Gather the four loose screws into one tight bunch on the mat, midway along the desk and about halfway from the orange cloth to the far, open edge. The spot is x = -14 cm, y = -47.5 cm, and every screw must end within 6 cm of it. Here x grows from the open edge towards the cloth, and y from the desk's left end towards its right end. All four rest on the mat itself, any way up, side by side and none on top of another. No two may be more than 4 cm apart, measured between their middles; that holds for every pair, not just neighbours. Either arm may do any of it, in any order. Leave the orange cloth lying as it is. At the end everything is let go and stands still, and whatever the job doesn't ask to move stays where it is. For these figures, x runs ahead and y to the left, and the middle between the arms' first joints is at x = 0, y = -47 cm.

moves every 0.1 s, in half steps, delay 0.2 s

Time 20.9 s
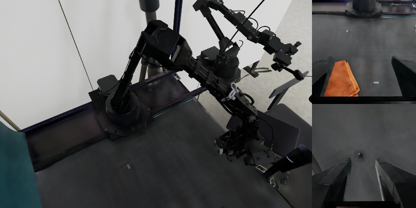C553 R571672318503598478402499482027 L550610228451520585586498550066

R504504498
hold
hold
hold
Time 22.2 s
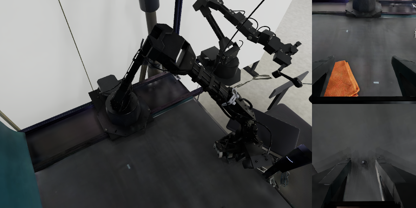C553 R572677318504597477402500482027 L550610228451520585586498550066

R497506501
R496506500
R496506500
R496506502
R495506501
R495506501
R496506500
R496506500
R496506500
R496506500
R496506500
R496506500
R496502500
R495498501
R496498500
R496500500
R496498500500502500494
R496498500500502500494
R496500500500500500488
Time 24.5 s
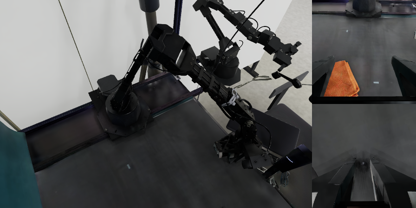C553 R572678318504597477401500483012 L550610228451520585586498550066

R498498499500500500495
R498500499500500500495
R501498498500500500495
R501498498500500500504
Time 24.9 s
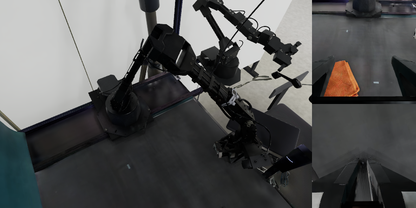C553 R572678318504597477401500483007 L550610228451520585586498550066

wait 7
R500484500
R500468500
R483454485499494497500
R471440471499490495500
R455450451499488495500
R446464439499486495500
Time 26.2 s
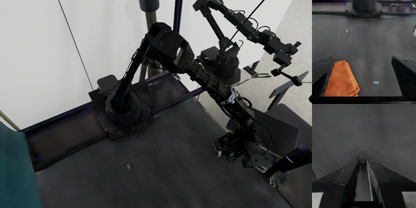C553 R569675318502598478402498480007 L550610228451520585586498550066

R452476429499484495500
R461480425499484495500
R476484420499484495500
R490486417497484493500
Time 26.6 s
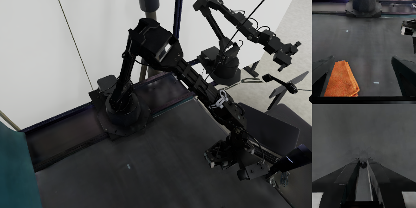C553 R560670308505598479405498469007 L550610228451520585586498550066

R509488412497484493500
R521496415498484496500
R521498442498490496500
R525500452498492496500
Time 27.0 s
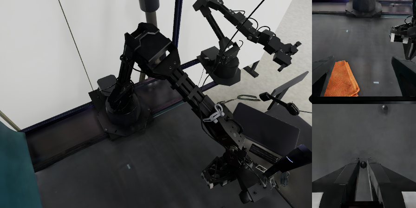C553 R557669294508598480409499458007 L550610228451520585586498550066

R530500455498492496500
R530498455498492496500
R524498456498494496500
R517496468
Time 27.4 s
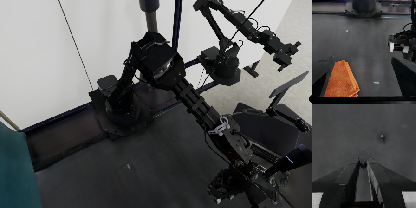C553 R560670287510598480412499452007 L550610228451520585586498550066

R511502481
R512508488
R511510490
R511510490
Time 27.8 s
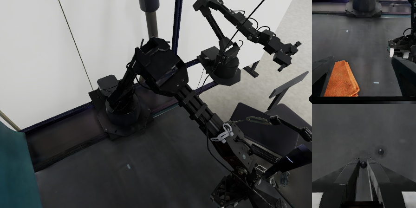C553 R561671283510598481413499450007 L550610228451520585586498550066

R510512492
R507514492
R506510494
R505506496
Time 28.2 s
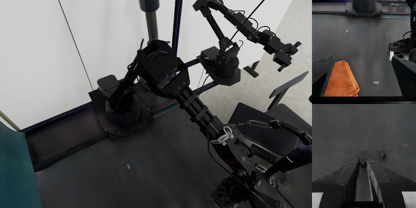C553 R562674283511597480413499450007 L550610228451520585586498550066

R505504496
R505502496
R503502495
R502502497
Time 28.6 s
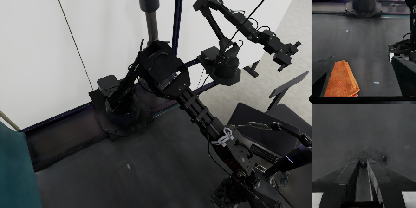C553 R562675283511597480413500450007 L550610228451520585586498550066

hold
hold
hold
hold
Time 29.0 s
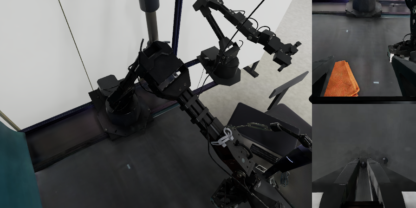C553 R563675282512597480413500450007 L550610228451520585586498550066

R500504500
R497510501
R497516501
R496518502
R497512501
R499506502
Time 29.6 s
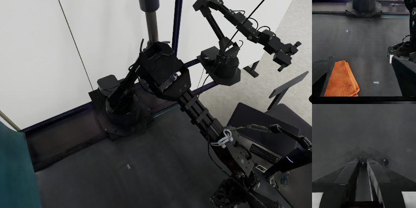C553 R563676282512597479413500450007 L550610228451520585586498550066

hold
hold
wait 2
R499500502502500501514
R499500502502500501510
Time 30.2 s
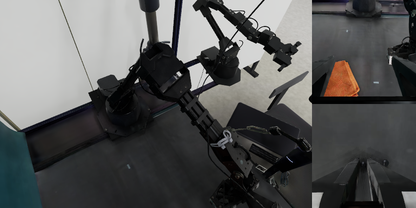C553 R563677282512597479413500450007 L550610228451520585586498550066

R500500500500500500506
hold
hold
hold
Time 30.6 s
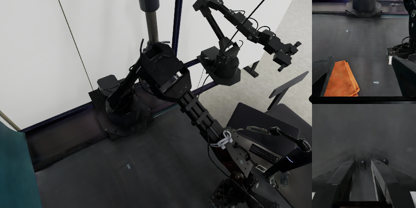C553 R562678283511597480413500451017 L550610228451520585586498550066

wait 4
R500482500
R500464500
R491448518500498500511
R488432535499498497511
R481440554501498498507
R476456570
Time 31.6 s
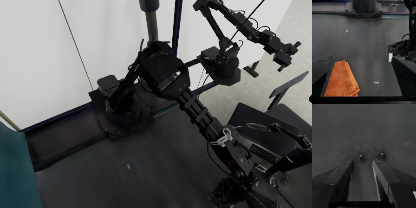C553 R561674284510598481413499451023 L550610228451520585586498550066

R475470581
R473478579503498499500
R471482578
R471488578502498501500
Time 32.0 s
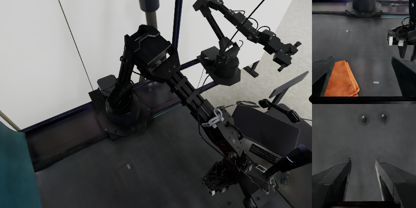C553 R556669295510598482413500451027 L550610228451520585586498550066

R471490578502498501500
R470494580503498502500
R469496579
R469496579503498502500
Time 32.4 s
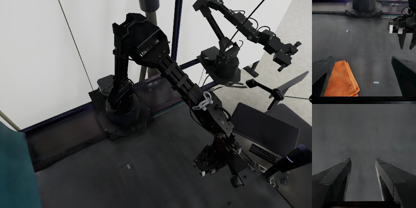C553 R550667308509598484413500451027 L550610228451520585586498550066

R469496579
R468498581503498502500
R466500580
R464500579503498502500
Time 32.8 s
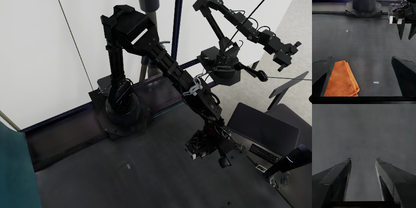C553 R545667321508599486413500451027 L550610228451520585586498550066

R464500579504498505500
R464502579504498505500
R464504579504498505500
R464504579504498505500
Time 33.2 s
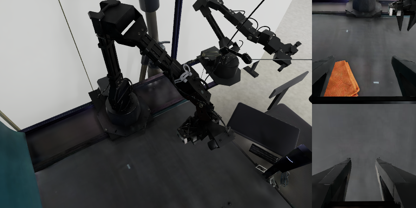C553 R540666334507599488413501451027 L550610228451520585586498550066

R461504579504498505500
R461504579504496505500
R460504578504496505500
R460506578504496505500
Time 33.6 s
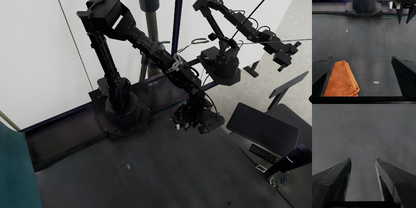C553 R534666347506599490413501452027 L550610228451520585586498550066

R458506577504498505500
R458508577503498507500
R458508577503498507500
R459506576503496507500
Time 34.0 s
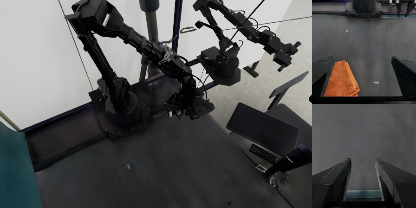C553 R529665360506600492413502452027 L550610228451520585586498550066

R457506575503496507500
R457508575502496508500
R456508574502498508500
R457508572502496508500
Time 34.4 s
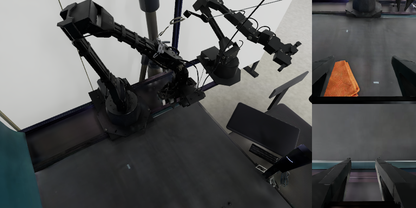C553 R523665373505600495413502452027 L550610228451520585586498550066

R457508572502496508500
R455508571502498508500
R451508569502498508500
R449508565500496507500
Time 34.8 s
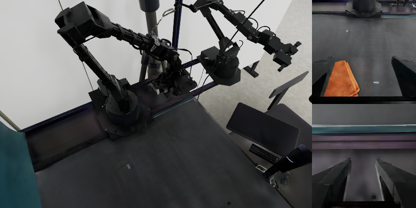C553 R517665387504600497413502452027 L550610228451520585586498550066

R447510561500496507500
R446510554499496506500
R459510536499498506500
R463512527497496505500
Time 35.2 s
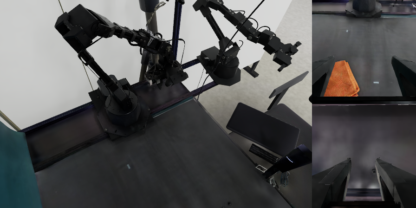C553 R510665399502600500413502452027 L550610228451520585586498550066

R468514523497498505500
R468514523497498505500
R471514517496498507500
R476512513497498505500
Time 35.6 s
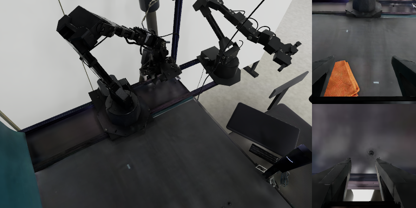C553 R505665405502600502413502451027 L550610228451520585586498550066

R481512507495498504500
R487516502495498504500
R492522498495498504500
R491526495495498504500
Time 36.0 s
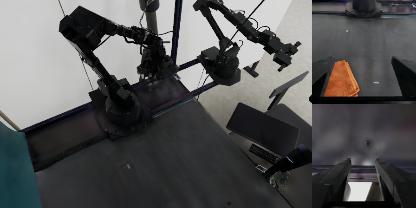C553 R502666408501600502413502451027 L550610228451520585586498550066

R490528494494498506500
R491522492494498506500
R491518492493498503500
R492514490493498503500
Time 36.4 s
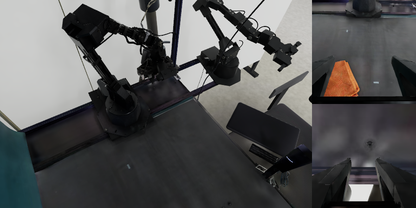C553 R502668408501600503413502451027 L550610228451520585586498550066

R491512492495498504500
R489512491494498506500
R490512489492498505500
R492508493495498504500
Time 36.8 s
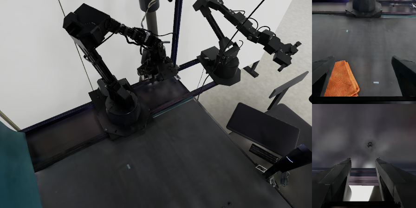C553 R502669408501600503413502451027 L550610228451520585586498550066

R493506496
R497502498
hold
hold
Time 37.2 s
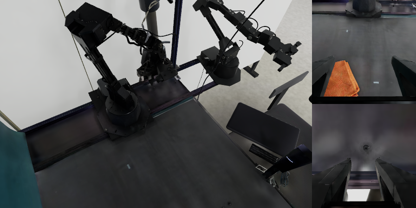C553 R501670407499600500413500451027 L550610228451520585586498550066

hold
hold
R501512494
R502524489
R506528487
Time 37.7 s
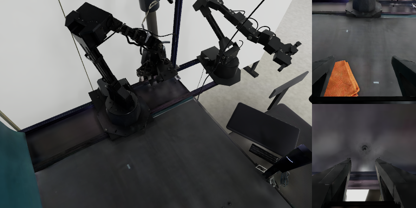C553 R501670407499600500413499450027 L550610228451520585586498550066

R504520489
R504516493
R502516497
R502514497
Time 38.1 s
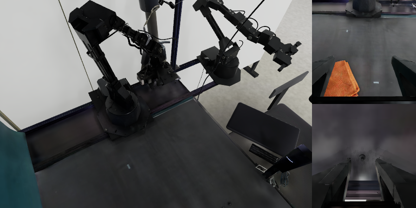C553 R501674406499600500414499450027 L550610228451520585586498550066

R504514498
R504514498
R501514498
R498512499
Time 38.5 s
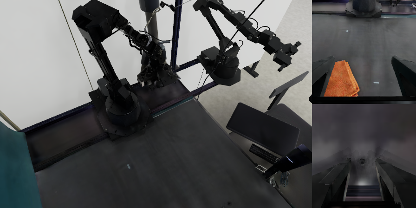C553 R501676405499600500414499450027 L550610228451520585586498550066

R498508499
hold
hold
hold
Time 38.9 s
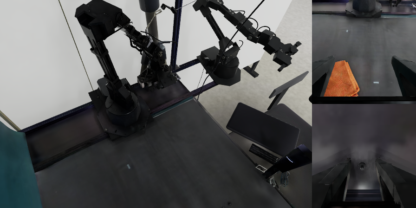C553 R501678405499600500414499450027 L550610228451520585586498550066

hold
R500500500501502498494
R498500499500500500494
R500500500500500500488
R499498502500500500488
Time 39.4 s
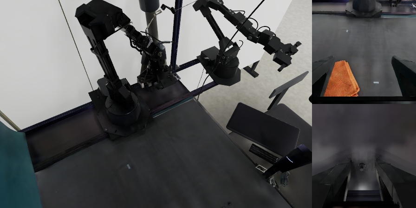C553 R501678405499600500413499450024 L550610228451520585586498550066

R500500500500500500490
R500500500500500500493
R502500501500500500495
R500500500500500500495
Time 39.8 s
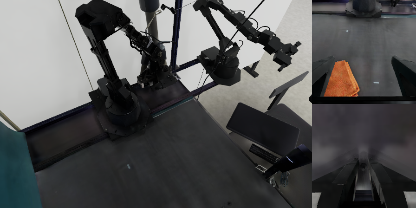C553 R501678405499600500413499450008 L550610228451520585586498550066

R500500500500500500495
R502498501501500498495
R500500500500500500504
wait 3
R500472500
R500446500
R519436488
R538440476
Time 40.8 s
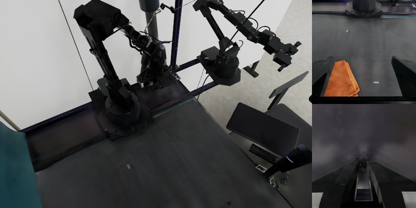C553 R500676405498600499413498450007 L550610228451520585586498550066

R555456459
R561468450
R558478442
R556482438
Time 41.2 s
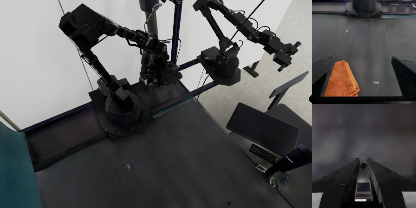C553 R506668400498600499414498449007 L550610228451520585586498550066

R549488434
R547490430
R545492429
R544492426
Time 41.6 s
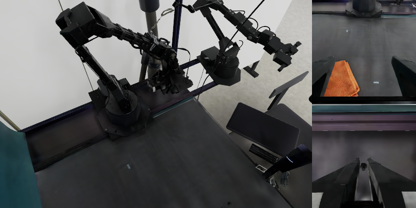C553 R513666388498600500414498449007 L550610228451520585586498550066

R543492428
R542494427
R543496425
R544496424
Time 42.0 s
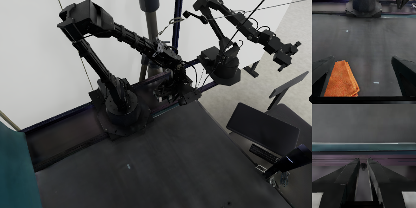C553 R519666375498600500414498450007 L550610228451520585586498550066

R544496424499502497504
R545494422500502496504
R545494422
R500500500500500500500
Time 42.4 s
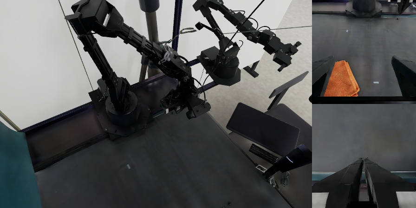C553 R525666363498600501414498450000 L550610228451520585586498550066

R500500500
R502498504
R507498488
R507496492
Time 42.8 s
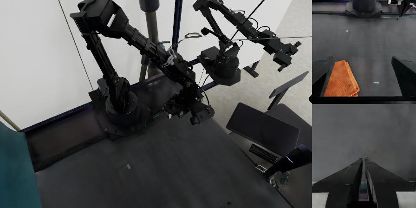C553 R526666359497600501414498449000 L550610228451520585586498550066

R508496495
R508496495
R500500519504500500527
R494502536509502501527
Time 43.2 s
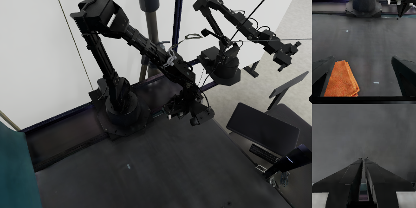C553 R526666358497600501414498450000 L550610228451520585586498550066

R489504545511502502519
R488504535508502502500
R487506529506500501500
R488508528506502501500
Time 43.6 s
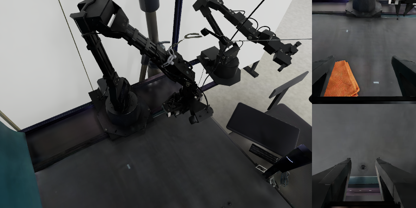C553 R526667363496600505413499450027 L550610228451520585586498550066

R488508528
R491506523504502500500
R492506521
R490506520504500500500
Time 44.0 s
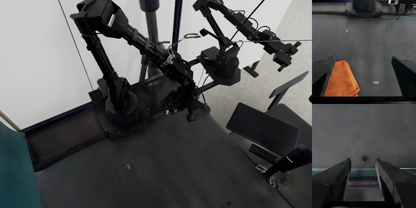C553 R524668367495600508413500451027 L550610228451520585586498550066

R489506522
R490506520503500502500
R494504513
R495504509
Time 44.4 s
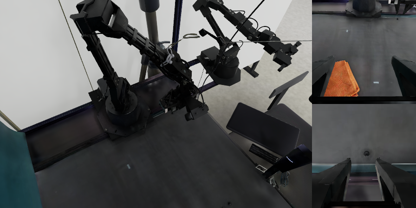C553 R523669370495599510413500451027 L550610228451520585586498550066

R495504504
R493504503
R493504503
R493504503
R496502502
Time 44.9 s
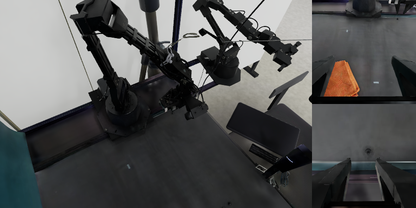C553 R523669370495599510413500451027 L550610228451520585586498550066

hold
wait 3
R495514501
R491524499
R491528499
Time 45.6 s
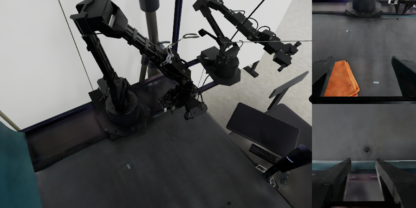C553 R522670371494599511413500451027 L550610228451520585586498550066

R496520500
R498518499
R500516500
R498514499
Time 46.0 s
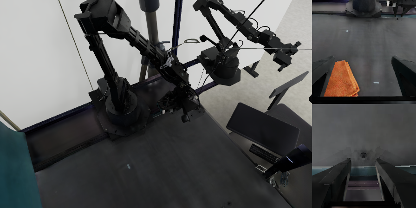C553 R521674371494599511412500452027 L550610228451520585586498550066

R500514500
R500514500
R500514500
R500510500
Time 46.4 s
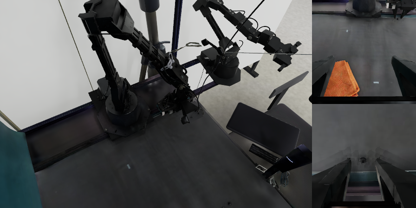C553 R521676371494599511412500452027 L550610228451520585586498550066

R498506499
hold
hold
hold
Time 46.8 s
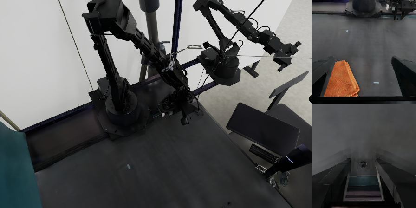C553 R521678371494599511412500452027 L550610228451520585586498550066

R500500500500498500494
R500500500500500500494
R500500500500500500488
R500500500500500500488
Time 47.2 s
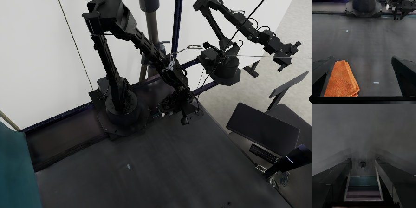C553 R521678371494599511413500451024 L550610228451520585586498550066

R500500500500500500490
R500500500500500500493
R500500500500500500495
R500500500500500500495
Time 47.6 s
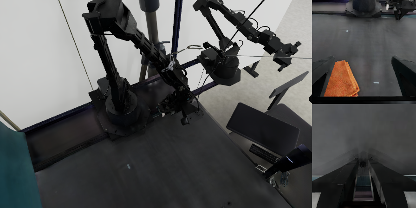C553 R521678371494599511413500451008 L550610228451520585586498550066

R500500500500500500495
R500500500500500500495
R500500500500500500504
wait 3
R500474500
R500446500
R513436478
R529440457
